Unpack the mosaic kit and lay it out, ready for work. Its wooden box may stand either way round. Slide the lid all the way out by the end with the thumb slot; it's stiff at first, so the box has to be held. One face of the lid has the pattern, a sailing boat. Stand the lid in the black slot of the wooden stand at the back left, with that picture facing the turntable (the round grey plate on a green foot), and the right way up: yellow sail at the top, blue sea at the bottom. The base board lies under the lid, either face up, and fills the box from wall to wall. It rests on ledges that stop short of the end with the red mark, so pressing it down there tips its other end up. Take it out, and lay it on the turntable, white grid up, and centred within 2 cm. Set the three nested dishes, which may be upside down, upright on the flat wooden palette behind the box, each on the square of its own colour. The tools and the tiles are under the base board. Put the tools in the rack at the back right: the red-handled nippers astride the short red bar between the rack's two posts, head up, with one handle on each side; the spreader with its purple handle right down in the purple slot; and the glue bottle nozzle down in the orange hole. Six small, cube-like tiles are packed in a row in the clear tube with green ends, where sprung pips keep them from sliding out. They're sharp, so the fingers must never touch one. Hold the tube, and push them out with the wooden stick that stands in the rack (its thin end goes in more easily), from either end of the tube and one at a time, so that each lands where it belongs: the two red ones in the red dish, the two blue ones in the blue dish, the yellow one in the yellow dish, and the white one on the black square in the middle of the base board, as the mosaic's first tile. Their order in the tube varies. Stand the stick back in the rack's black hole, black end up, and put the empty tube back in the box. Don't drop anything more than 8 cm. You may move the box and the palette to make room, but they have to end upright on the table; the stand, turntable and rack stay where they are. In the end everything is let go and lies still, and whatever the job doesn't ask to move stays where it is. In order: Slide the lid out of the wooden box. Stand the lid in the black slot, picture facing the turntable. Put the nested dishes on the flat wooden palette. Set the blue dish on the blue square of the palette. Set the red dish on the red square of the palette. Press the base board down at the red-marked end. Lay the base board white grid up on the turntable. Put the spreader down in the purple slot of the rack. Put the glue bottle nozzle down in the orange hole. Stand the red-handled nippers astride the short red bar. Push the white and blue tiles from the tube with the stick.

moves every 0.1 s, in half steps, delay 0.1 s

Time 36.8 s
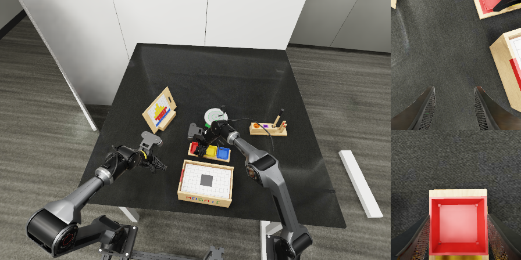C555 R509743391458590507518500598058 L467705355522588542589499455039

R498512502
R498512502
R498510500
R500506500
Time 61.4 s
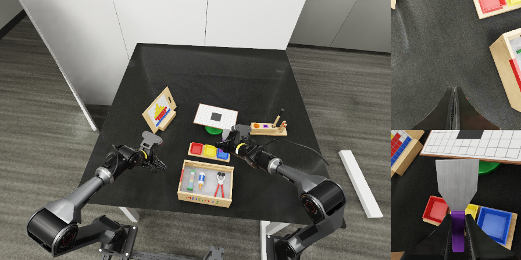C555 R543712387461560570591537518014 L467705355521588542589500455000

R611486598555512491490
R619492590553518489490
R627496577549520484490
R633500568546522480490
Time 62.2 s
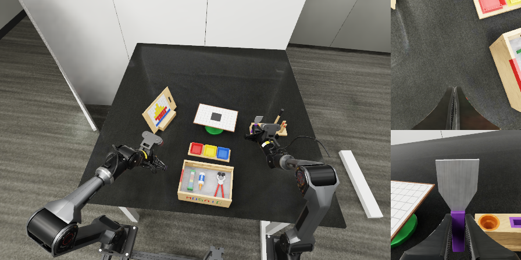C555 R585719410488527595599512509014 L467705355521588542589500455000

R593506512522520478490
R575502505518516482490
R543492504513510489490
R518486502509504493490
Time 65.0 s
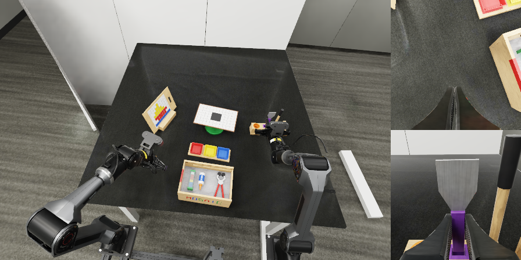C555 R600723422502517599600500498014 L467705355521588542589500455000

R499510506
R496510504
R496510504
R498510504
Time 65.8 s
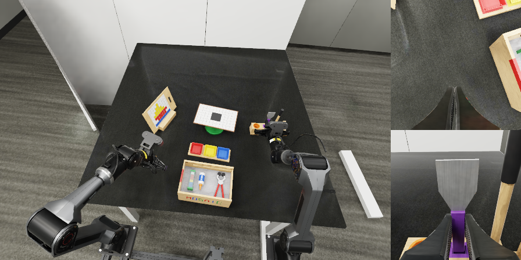C555 R600724423502518598600500498014 L467705355521588542589500455000

hold
R504506500
R506512499
R506512499
R506508501
R504508502
R504508504
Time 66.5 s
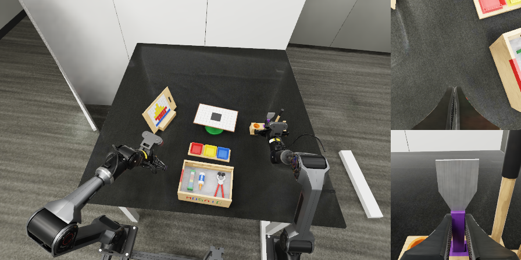C555 R600725423502518598600501498014 L467705355521588542589500455000

R502518502
R502526500
R502528500
R504526500
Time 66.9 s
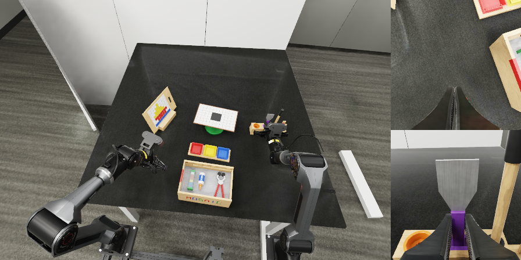C555 R600730423502520598600501498014 L467705355521588542589500455000

R504514500
R504504500
R504504498
R502504498
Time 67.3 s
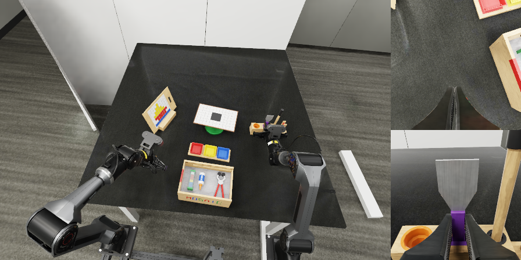C555 R600731423502518598600501498014 L467705355521588542589500455000

R502504498
R502504498
R502504498
R502504498
R502504498
R502504498
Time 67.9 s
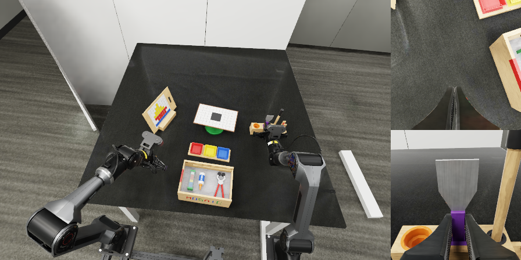C555 R600731423502517598600501498014 L467705355521588542589500455000

hold
R502504500
hold
R502504500500502500527
R502502500500502500527
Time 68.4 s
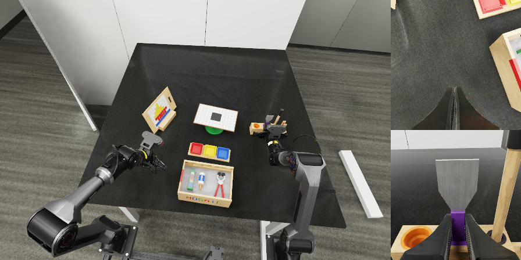C555 R600731423501517598600501499017 L467705355521588542589500455000

R502502500500502500520
R502496500
R500494500
R500494500
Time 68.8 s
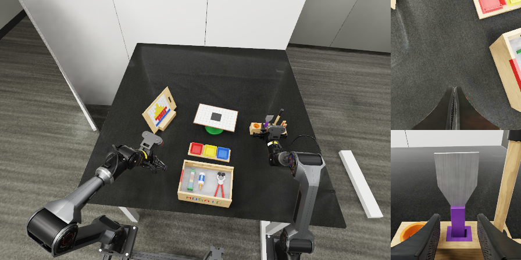C555 R600732423501518598600501498039 L467705355521588542589500455000

R500494500
R498494500
R498496500
R497492472
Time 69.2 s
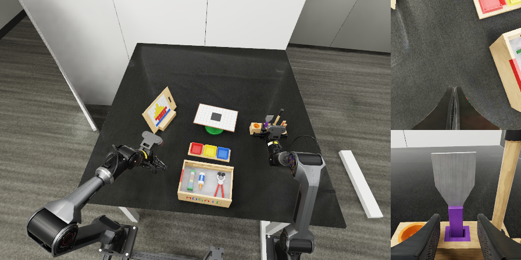C555 R601732423502518598600501497039 L467705355521588542589500455000

R497488442
R472470430493494509500
R448450436488490517500
R412434440477486530500
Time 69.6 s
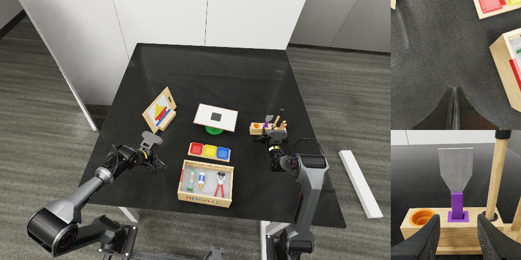C555 R598728413501521598600504499039 L467705355521588542589500455000

R386434438465482539500
R377450425455482540500
R380462413447484541500
R382478396441486536500
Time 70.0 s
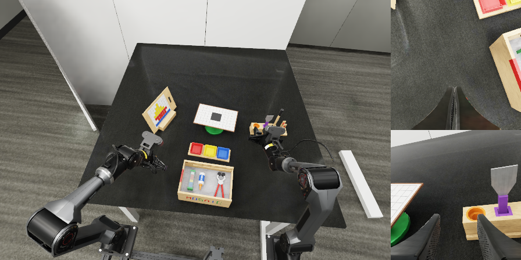C555 R580716402486538591597525505039 L467705355521588542589500455000

R387486388439488532500
R393496381434490526500
R397498379430492522500
R397496379427494515500
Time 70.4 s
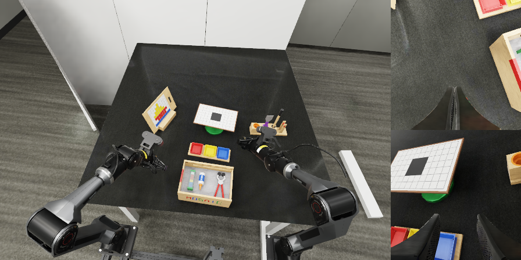C555 R561714383472564572591541499039 L467705355521588542589500455000

R397496379424494509500
R395500383424492499500
R393506387425488491500
R384520398424486483500
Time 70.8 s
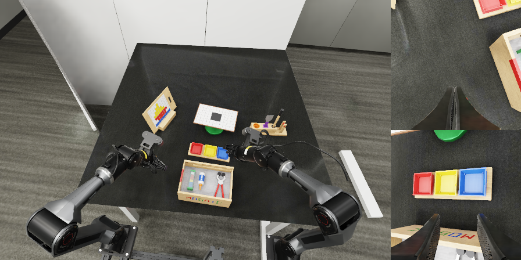C555 R545712367467583544590542488039 L467705355521588542589500455000

R379534405426484477500
R388546420435484474500
R399552431445484473500
R425550447458486478500
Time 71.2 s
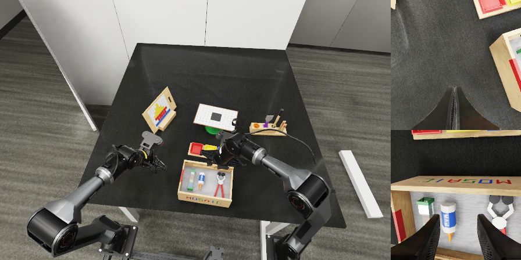C555 R523718353477597504596524485039 L467705355521588542589500455000

R444542457468488481500
R471524472481494488500
R490510483489498493500
R501502490495500494500
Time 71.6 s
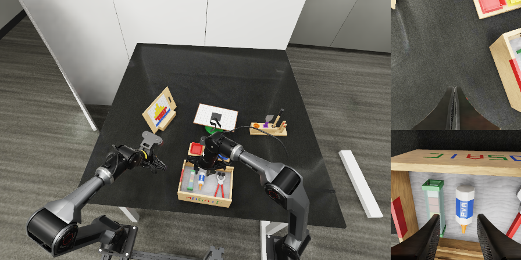C555 R515723349483598492598516488039 L467705355521588542589500455000

R503500494
R501500494
R501500494
R501502494
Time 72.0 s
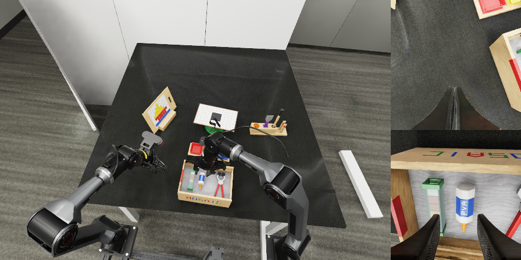C555 R515723348484598491598515488039 L467705355521588542589500455000

R504502496
hold
hold
hold
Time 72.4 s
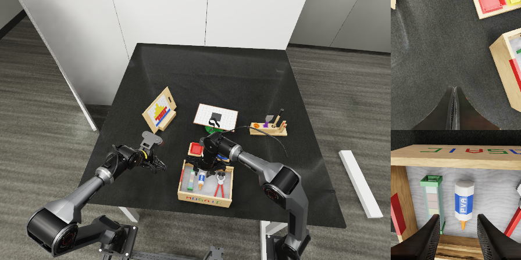C555 R515723348484598490598514487039 L467705355521588542589500455000

hold
R502520502495502494500
R502540502491502491500
R504554502489502487500
R504558502489500487500
R504548504493500493500
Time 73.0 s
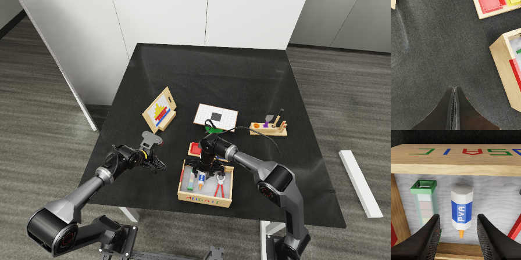C555 R515730347490598485599508486039 L467705355521588542589500455000

R505538506
R503522508
R505514508
R505508508
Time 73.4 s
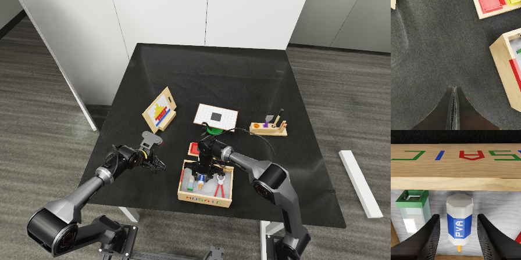C555 R515735347493598482599505486039 L467705355521588542589500455000

R505506506
R507506505
R507506505
R505504506
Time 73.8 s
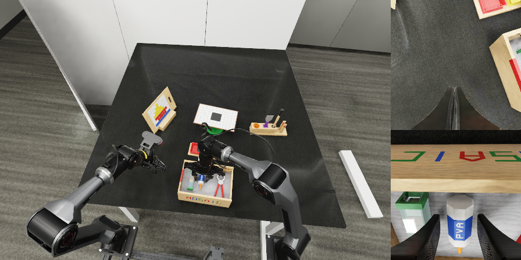C555 R515735347492598482599505486039 L467705355521588542589500455000

R502502504
hold
hold
hold
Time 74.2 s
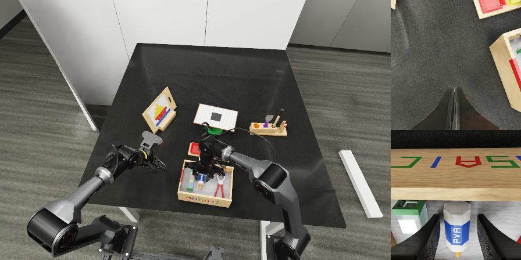C555 R516736347492598483599505486039 L467705355521588542589500455000

hold
R500498500500500498461
R500498500500500498461
R500498500500500500475
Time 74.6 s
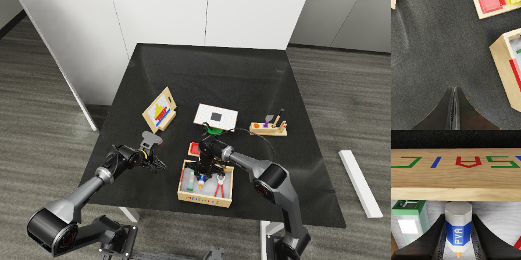C555 R516736347492598483599505486024 L467705355521588542589500455000

R498498500500502500477
R498500500500500500477
R498500500500500500477
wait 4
R500472498502500504490
R498446498505500506490
R500414498511500515490
R502390500518500522490
R518396524533490535490
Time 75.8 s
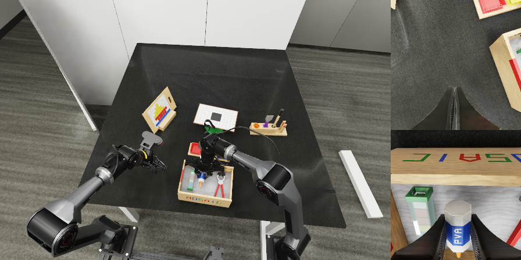C555 R516725348487598488598512486024 L467705355521588542589500455000

R532414547544480546490
R550440584560478545490
R560456611570484540490
R570472626575494527490
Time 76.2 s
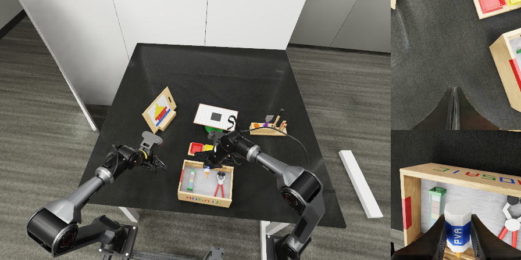C555 R522715356467594509595533501024 L467705355521588542589500455000

R576480634576500519490
R586486631573508509490
R594490628570514502490
R603492621568518494490
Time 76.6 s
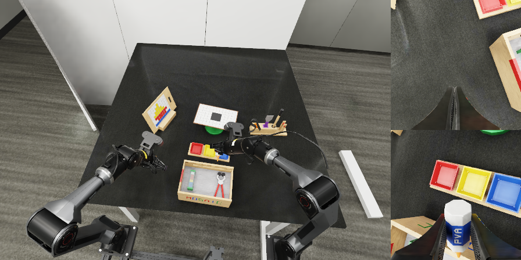C555 R535715377459581543591538516024 L467705355521588542589500455000

R611492618567520490490
R620494610565522486490
R626500603564524480490
R633506590562524476490
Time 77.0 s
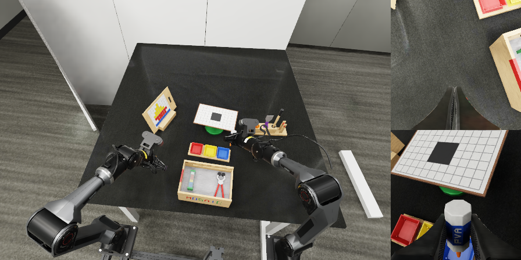C555 R553715396470562572595528516024 L467705355521588542589500455000

R638506582562524474490
R637506566560524474490
R629504552560522474490
R605502533550518479490
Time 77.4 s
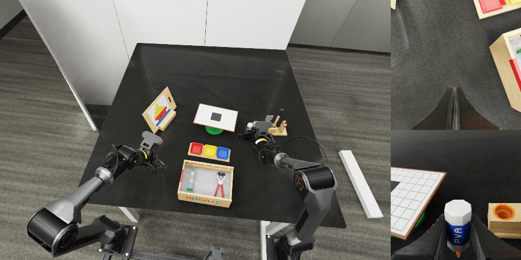C555 R578720410490535593599509508024 L467705355521588542589500455000

R586500518543514482490
R551494507527508489490
R524490502517502492490
R510488499510500495490
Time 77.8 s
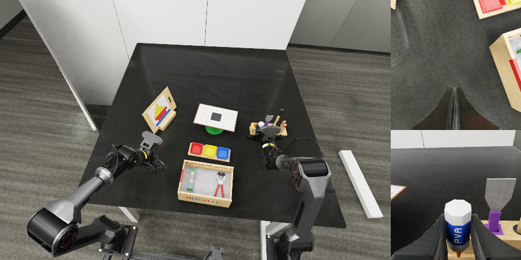C555 R588721413497521598600502503024 L467705355521588542589500455000

R504490498506500497490
R504492496
R506494495
R506494497
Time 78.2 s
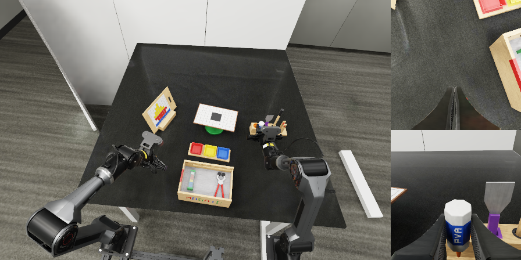C555 R588721413496519598600501503024 L467705355521588542589500455000

R504494500
R504496500
hold
hold
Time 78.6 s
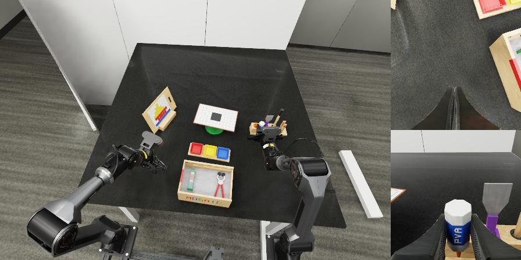C555 R588720413497518598600501503024 L467705355521588542589500455000

hold
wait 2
R498500524
R498502548
R500506562
